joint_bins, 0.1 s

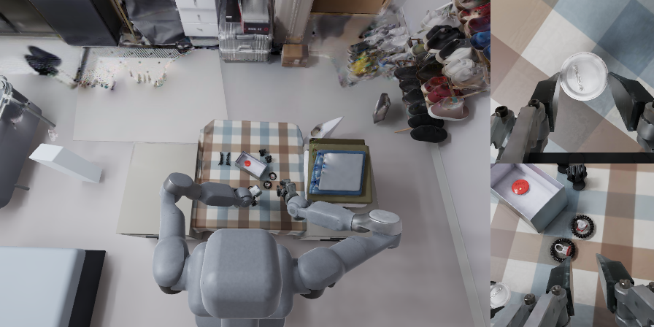R joints -2 27 -79 112 92 -5 40, 428 -207 182, 55 15 -82, 26 -97 0, 25. L joints -2 -78 91 -82 -95 27 -30, 370 -63 59, 18 -23 -96, -80 -60 -1, 43. Camera 63 1 1528, 34 0 -94, 3 -100 1

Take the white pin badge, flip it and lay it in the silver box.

128 124 129 128 132 129 117 178 126 135 129 122 135 121 135 90
